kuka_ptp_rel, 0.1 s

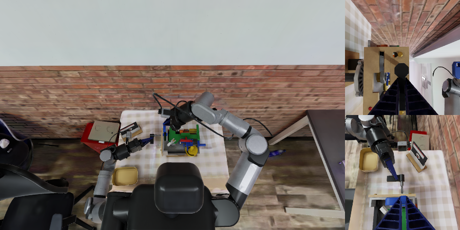R joints -109 -58 73 -86 50 -64 51, 411 38 413, 1 68 -74, 100 1 2, 8. L joints -3 35 1 -95 124 59 91, 388 126 237, 49 -87 0, 1 1 100, 10. Camera 25 -4 1296, 45 0 -89, -1 -100 0

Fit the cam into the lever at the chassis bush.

R: PTP_REL {A1 0.09, A2 0.07, A3 -0.01, A4 -0.08, A5 0.05, A6 0.02, A7 0.00}
R: GRIP(0.0)
L: GRIP(2.7)
